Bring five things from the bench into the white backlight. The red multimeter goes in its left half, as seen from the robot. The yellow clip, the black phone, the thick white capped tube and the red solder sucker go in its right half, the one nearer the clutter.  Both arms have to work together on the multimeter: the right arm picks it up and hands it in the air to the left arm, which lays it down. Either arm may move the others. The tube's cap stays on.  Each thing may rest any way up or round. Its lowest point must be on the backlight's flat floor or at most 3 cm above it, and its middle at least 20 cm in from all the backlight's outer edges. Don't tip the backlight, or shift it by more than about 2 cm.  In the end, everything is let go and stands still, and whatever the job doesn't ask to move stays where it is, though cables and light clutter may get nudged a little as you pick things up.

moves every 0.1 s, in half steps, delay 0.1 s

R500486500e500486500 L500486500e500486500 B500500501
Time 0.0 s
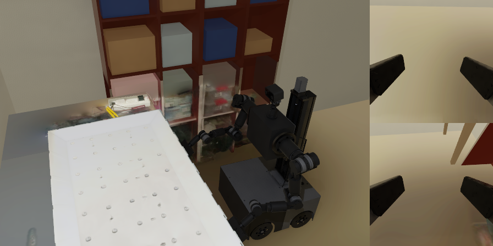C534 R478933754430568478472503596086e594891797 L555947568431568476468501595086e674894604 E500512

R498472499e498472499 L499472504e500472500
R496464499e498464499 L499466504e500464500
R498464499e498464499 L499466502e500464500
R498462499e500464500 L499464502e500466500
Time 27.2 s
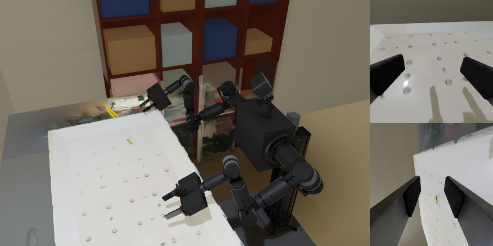C534 R433758670418545465542589515034e509790696 L477753472416552487485500599086e564777481 E483540

R516514610490504506506
R516524606490502506506
R518542598492500508500
R520556590496498508500e565550539
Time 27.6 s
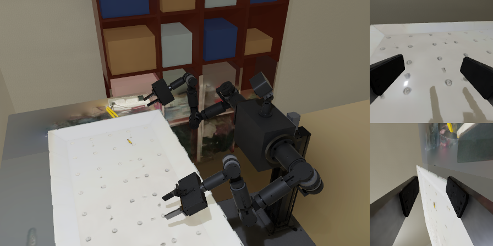C534 R437763694415539464538592508040e517797706 L477753472416552487485500599086e564777481 E483540

R518574576500494504500e569548532
R517586564504490504500
R513586548504488502500
R507584534502490500500
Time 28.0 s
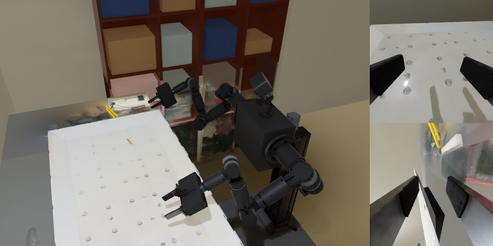C534 R441779710416535460533594513040e531807712 L477753472416552487485500599086e564777481 E483540

R500566520502494502500
R498550510502494502500
R498524502
hold
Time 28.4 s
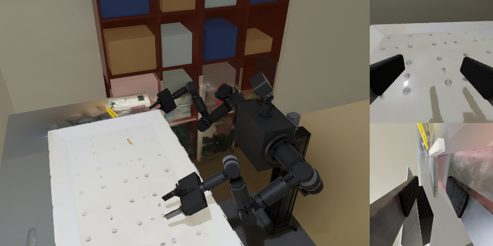C534 R441792714418535456531594516040e537811712 L477753472416552487485500599086e564777481 E483540

hold
hold
R496500498
R492504494
R486506492
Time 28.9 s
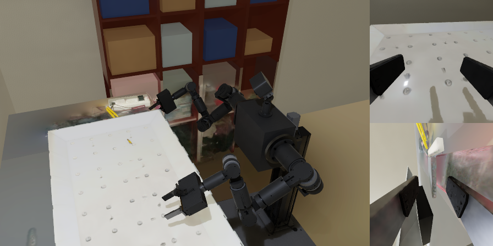C534 R441793713418535455531594516040e537811711 L477753472416552487485500599086e564777481 E483540

R482506488
R480504488
R480502488
R480500488
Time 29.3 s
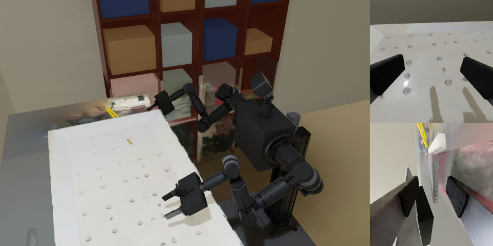C534 R437794711418535455531594516040e536811709 L477753472416552487485500599086e564777481 E483540

R482500490
R486500492
R488500494
R494498498500500498460
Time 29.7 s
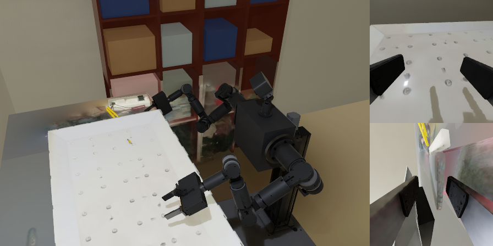C534 R433794709418535455531594516040e534811708 L477753472416552487485500599086e564777481 E483540

R500498500500500498460
R500498500500500500485
R500500500500500500492
R500500500500500500492
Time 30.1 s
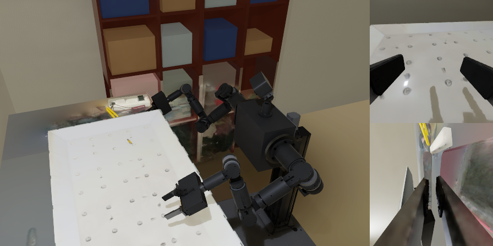C534 R433794708418535455531594516009e533810708 L477753472416552487485500599086e564777481 E483540

R500500500500500500492
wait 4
R500486500
R500472500
R494446498498506500492
R490426498498512502492
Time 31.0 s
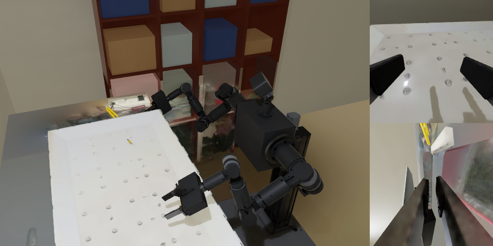C534 R433790708418536456533593515008e531809709 L477753472416552487485500599086e564777481 E483540

R480408488500516504492
R472396477500520502492
R469398457498518504492
R469406441498516504492
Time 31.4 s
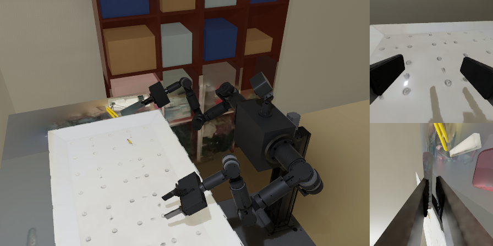C534 R428771705412534467533594509008e522802707 L477753473416552487485500599086e564777481 E483540

R473424423496512502492
R476438408496506502492
R480456396
R482468390498500502492
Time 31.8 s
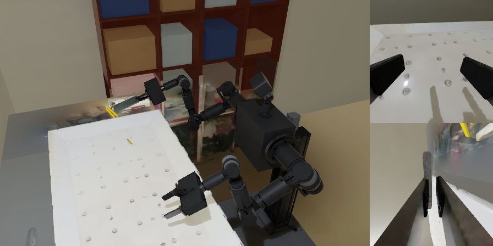C534 R422755687409532473532594504008e512794697 L477753473416552488485500599086e564777481 E483540

R486478384e489486454
R488486382500498500492e493488456
R488492382504494500492
R490494382504494500492
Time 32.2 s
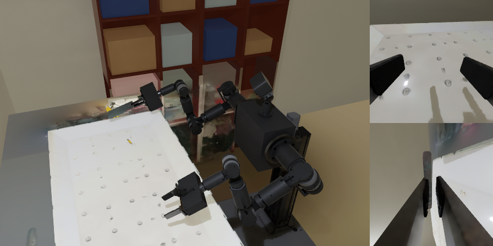C534 R419751662410532472532595504008e510791686 L477753473416552488485500599086e564777481 E483540

R490496382502494502492
R490498382502494502492
R490502382504494502492
R490502380504494504492
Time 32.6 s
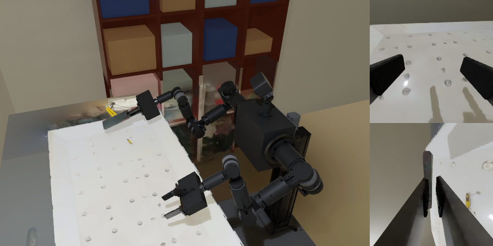C534 R417751636411532469531595507008e510789673 L477753473416552488485500599086e564777481 E483540

R490506382502494502492
R490508382502494502492
R486514386e499476470
R484522390502496500492e494474476
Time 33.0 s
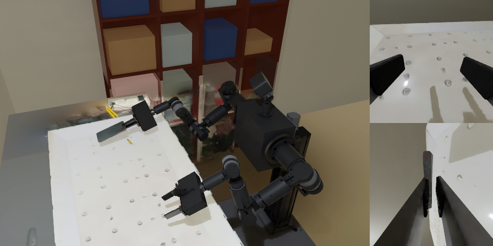C534 R414754610411531465530595509008e511785663 L477753473416552488485500599086e564777481 E483540

R482532410
R481536424502496500492
R483536448
R487534468e494490504
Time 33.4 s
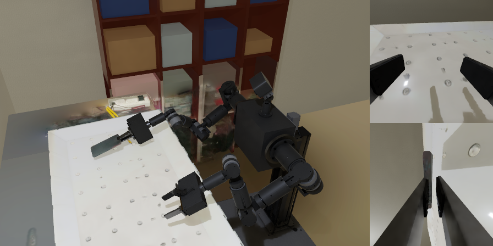C534 R410762592412532464530595511008e511782658 L477753473416552488485500599086e564777481 E483540

R490524484e490492514
R492516496502500498492
R498506498
hold
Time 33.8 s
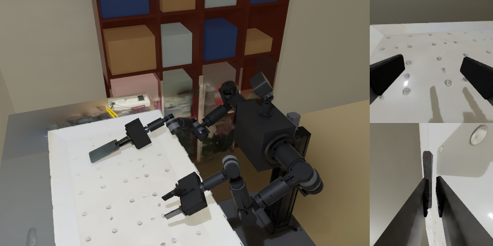C534 R408766589413532464530595512008e510781659 L477753472416552487485500599086e564777481 E483540

hold
hold
R500500500500500500540
R500498500500500500540
R500500500500500500540
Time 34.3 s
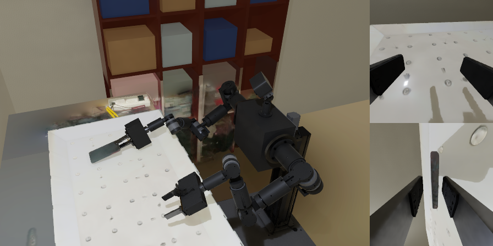C534 R408766589413532464530595512037e510781659 L477753472416552487485500599086e564777481 E483540

R500500500500500500538
R500502500500500500523e492494516
R500504500e490494518
R498506504
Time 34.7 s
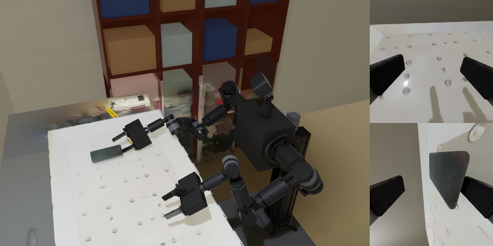C534 R408767588413533464531594512086e510780660 L477753472416552487485500599086e564777481 E483540

R500508500
R500508500
R500508500
R500506500
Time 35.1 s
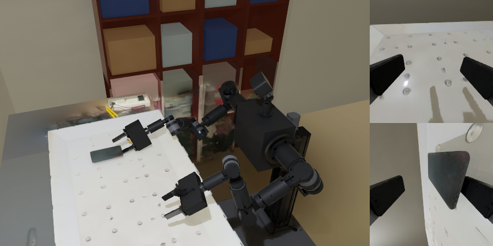C534 R408768588413533464531594512086e509781661 L477753472416552487485500599086e564777481 E483540

R500504500
Re494496510
Re494496510
hold
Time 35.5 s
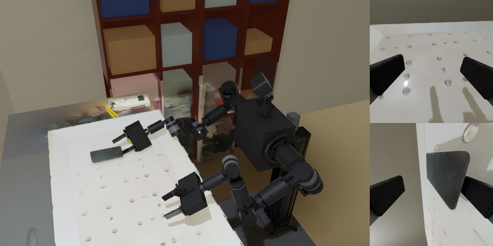C534 R408769588413533464531594512086e509781662 L477753472416552487485500599086e564777481 E483540

hold
hold
R506500504
R514500506
R524498514498502500500
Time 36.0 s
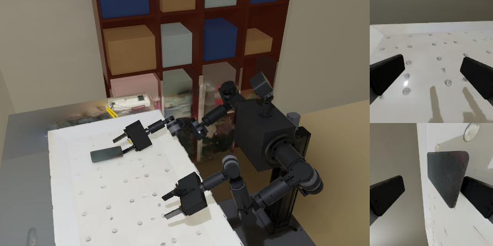C534 R409769588413532463530595511086e509782663 L477753472416552487485500599086e564777481 E483540

R532494519
R535486533492504496500
R537478545484506494500
R535476565476510492500
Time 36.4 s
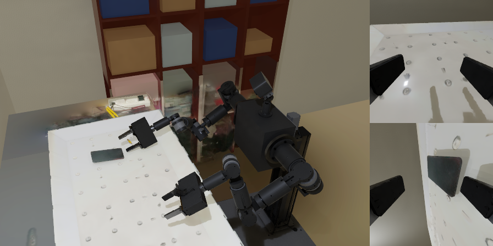C534 R416766593413532463532595506086e511786665 L477753472416552487485500599086e564777481 E483540

R530472583468512487500
R528478597462516485500
R526482605458518483500
R522488608458518481500
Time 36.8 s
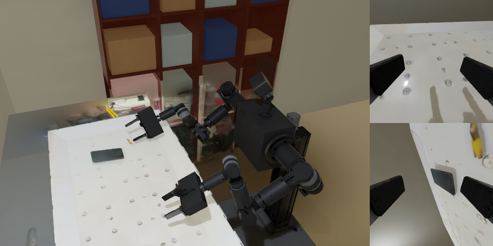C534 R423760612412531465540589478086e514792670 L477753472416552487485500599086e564777481 E483540

R518492612458520481500
R518496612458520481500
R518496610458520481500
R516500610460520481500
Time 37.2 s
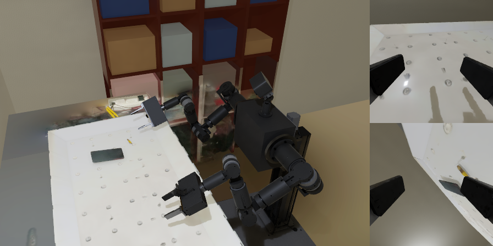C534 R427759637411533468546570445086e516796674 L477753472416552487485500599086e564777481 E483540

R516502612460520481500
R518502612460520481500
R518504612462522481500
R520506610462522481500
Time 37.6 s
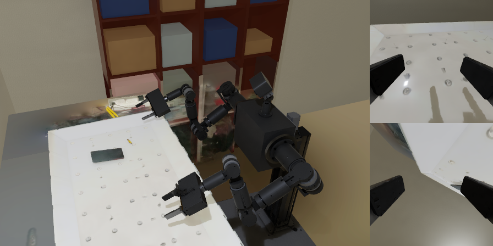C534 R431760662412537472543542420086e514796678 L477753472416552487485500599086e564777481 E483540

R520506612462522481500
R522510610466522481500
R524512610468522481500
R526518609474518479500
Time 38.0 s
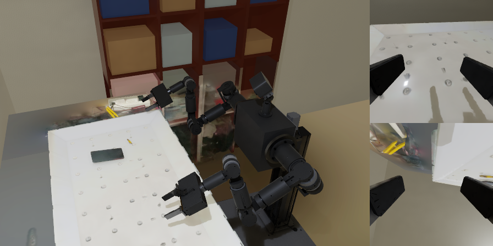C534 R436762687413543476532512406086e510793684 L477753472416552487485500599086e564777481 E483540

R528524607480516480500e486482576
R534538599490508478500e500490590
R538550593501498474500
R540562577509486472500
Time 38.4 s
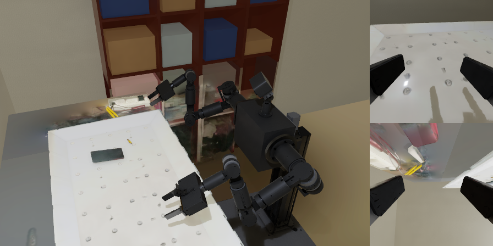C534 R442770708419555477525496403086e508789699 L477753472416552487485500599086e564777481 E483540

R541574563515476470500e530502593
R535580545517472472500e542512587
R531580533517470474500
R522564518512478480500
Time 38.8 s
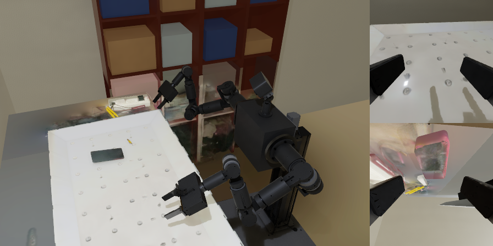C534 R451786721438573471542499409086e513789715 L477753472416552487485500599086e564777481 E483540

R512550510508484486500e531510537
R506526504502492494500e523508528
R504504502
hold
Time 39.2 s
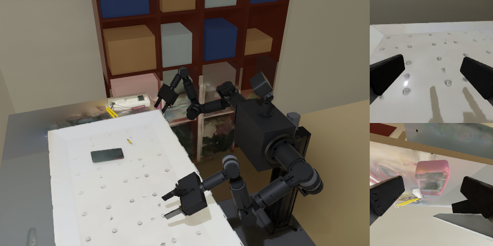C534 R453795723448579469551500414086e518791721 L477753472416552487485500599086e564777481 E483540

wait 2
R494506498
R488514494
R484522492
R480526490e514512500
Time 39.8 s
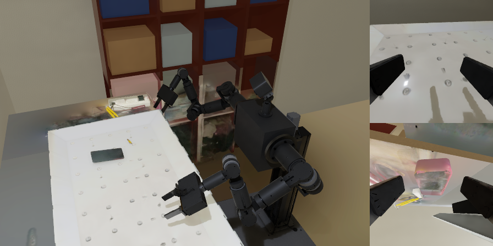C534 R451797722447579469550500414086e519792721 L477753472416552487485500599086e564777481 E483540

R480528488e514512500
R480530488
R482526490
R484524490
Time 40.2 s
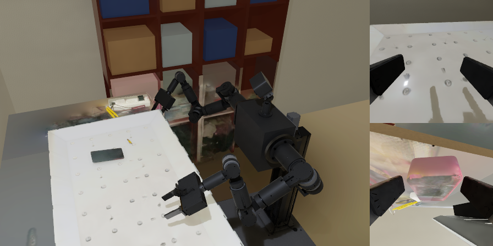C534 R447803719447579469550499414086e521795720 L477753472416552488485500599086e564777481 E483540

R488518492
R492512496
R496506498502498500460
R500500498502498500460
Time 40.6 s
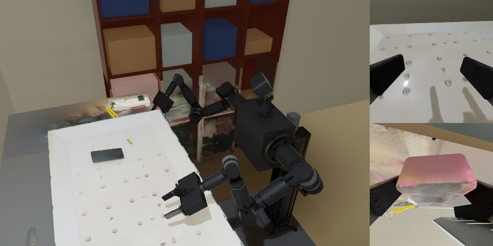C534 R445806718447579469550500414079e522797718 L477753473416552488485500599086e564777481 E483540

R500498500500500500460
R500500502500500500460
R500500500500500500460
hold
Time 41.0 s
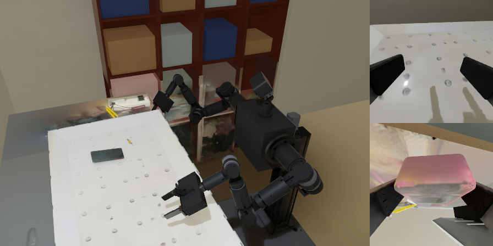C534 R445806718447579469551500414073e522796718 L477753473416552488485500599086e564777481 E483540

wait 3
R502488500
R504474500
R502448500500504506490
R500428498500506510490
R496410490500508516490
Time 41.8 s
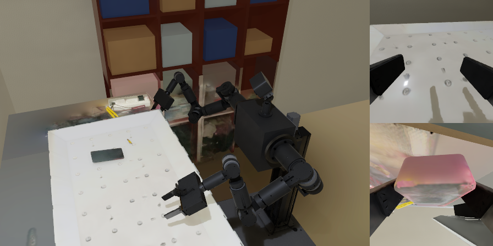C534 R445799718446578470549501413073e519794718 L477753473416552488485500599086e564777481 E483540

R490394482498510522490
R485392470500506526490
R481392460501504530490
R483404440503498530490e486482492
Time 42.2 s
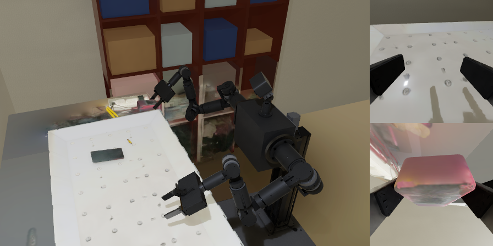C534 R443777713431567473543509410073e513788716 L477753473416552488485500599086e564777481 E483540

R485416424507492528490e490488492
R494436408512484524490
R498452396512480522490
R502466388514476518490
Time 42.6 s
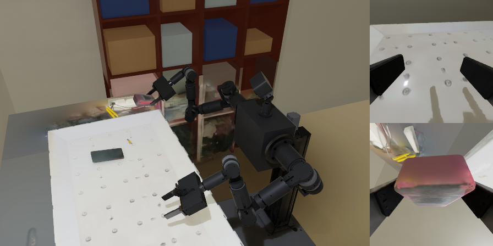C534 R440761695421554471547524415073e510785712 L477753473416552488485500599086e564777481 E483540

R506478384516474514490
R508486382518472514490e494500474 L498498516492510500500e502496490
R508490382518472514490e496502474 L495498532484518500500e504498488
R510496382516472514490 L493498552478528500500
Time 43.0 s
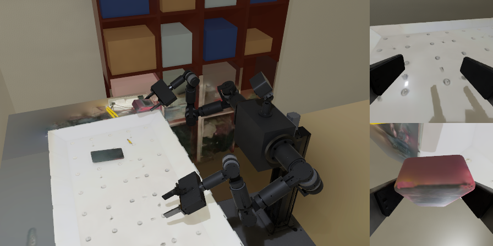C534 R441756670422549462559540430073e508785704 L476754475415552490490503599086e564777480 E483540

R512498382516472514490 L491498570472538501500
R514500382516472514490 L489498580468542505500
R516500382516472514490 L488498586466544505500
R516502382516472514490 L488496590466546507500
